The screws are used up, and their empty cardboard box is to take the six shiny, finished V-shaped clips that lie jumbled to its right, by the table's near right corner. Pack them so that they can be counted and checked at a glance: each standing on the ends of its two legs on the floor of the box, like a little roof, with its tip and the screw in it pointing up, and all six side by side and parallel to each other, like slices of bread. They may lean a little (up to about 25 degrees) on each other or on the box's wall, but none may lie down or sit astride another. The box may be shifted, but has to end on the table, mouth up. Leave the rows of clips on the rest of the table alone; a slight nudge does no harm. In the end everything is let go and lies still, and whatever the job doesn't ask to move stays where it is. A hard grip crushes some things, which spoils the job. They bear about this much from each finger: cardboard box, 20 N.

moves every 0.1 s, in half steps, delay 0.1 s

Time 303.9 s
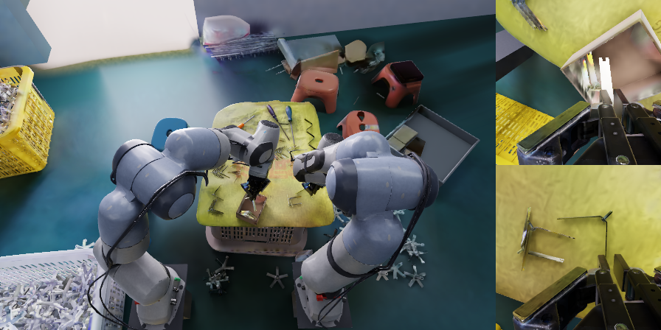C558 R573788394496599489593508537014e570636324 L506775380483591462583534544010e447646335

L500494498
R496496497 L498494498
R496496497 L496494497
R497496495 L494494497
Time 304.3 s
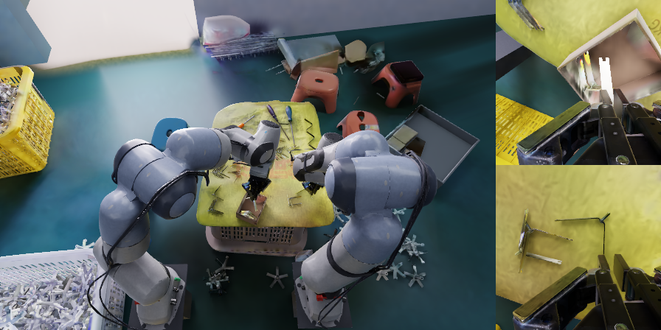C558 R573789394496599489593507537014e570636325 L507775380483591462584533543010e447647335

R497496495 L494494497
R497496495 L494494497
R496496497 L494494497
R496496497 L494496497
R496496497 L495496495
R498496500 L495498495
R498496500 L495500495
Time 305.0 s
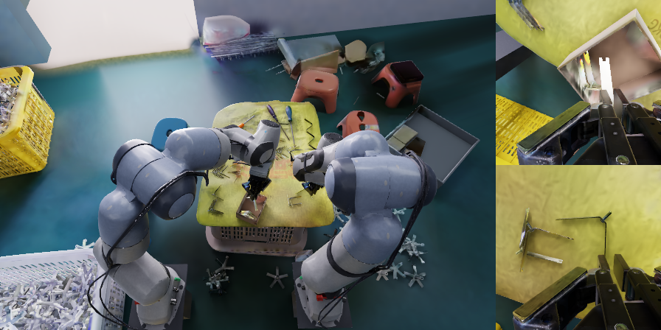C558 R573789394496599488593508537014e570636325 L507774380484591462584533544010e447646334

L496502497
hold
hold
hold
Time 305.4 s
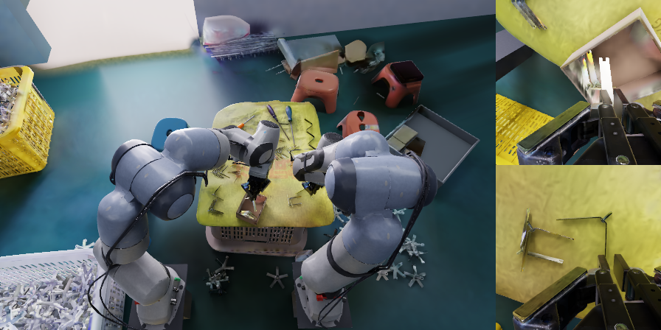C558 R572788394496599489593508537014e570636325 L506774379483591462584533544010e446646334

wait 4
R500504500502500498500 L500506502
R500506502504500499500 L497512504498500502490
R497508504507500497500 L499522504
R497510506508498497500 L501532504
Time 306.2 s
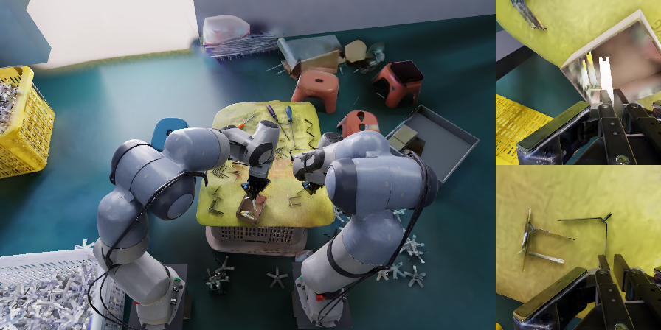C558 R572788394496599489593508537014e570636324 L506774379484591462584533544010e446646334

R499510504507498497500 L503544505
R500510502507498497500 L507552505
R502508502 L507556505498498502490
R502508502 L505554505499494504490
